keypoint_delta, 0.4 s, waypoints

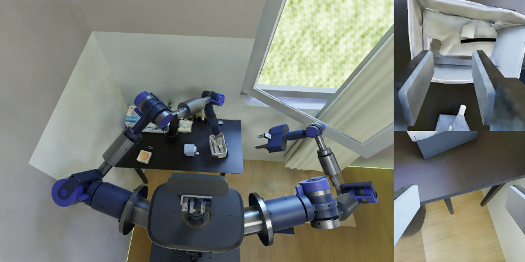R 366 1137 588, -62 76 21, 33 0 94, 65. L 119 1159 649, 23 96 -18, 23 -23 -94, 29. Camera 1301, 0 86 50, 100 0 0

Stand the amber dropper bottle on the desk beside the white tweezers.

R500500500502500504499500496 L428456554528507585490494557
